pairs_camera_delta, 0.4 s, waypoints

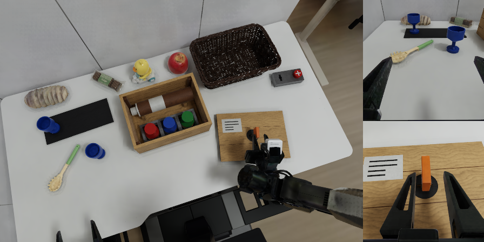R 258 55 785, 3 -76 65, 100 2 -3, 29. L -302 312 684, -31 -91 26, 95 -30 6, 92. Camera 855, 0 -27 -96

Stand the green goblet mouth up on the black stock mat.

R: position x=-76 y=-25 z=-57 rotation rx=-9.5 ry=-1.6 rz=-8.1 grip=+17 | L: position x=-1 y=+0 z=-3 rotation rx=+0.1 ry=+0.0 rz=+0.1
